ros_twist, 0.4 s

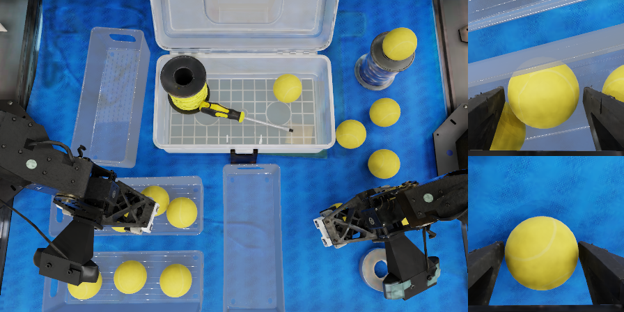R -115 -186 30, -6 16 -99, -37 91 17, 56. L -112 205 43, -18 0 -98, 24 97 -4, 55. Camera -137 10 678, 20 0 -98, 1 -100 0

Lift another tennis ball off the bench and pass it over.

right_twist: {linear: {x: 0.001, y: -0.003, z: 0.019}, angular: {x: -0.01, y: 0.00, z: 0.00}}
right_gripper: {position: 0.047}
left_twist: {linear: {x: 0.007, y: -0.002, z: 0.039}, angular: {x: -0.02, y: 0.02, z: 0.06}}
left_gripper: {position: 0.062}
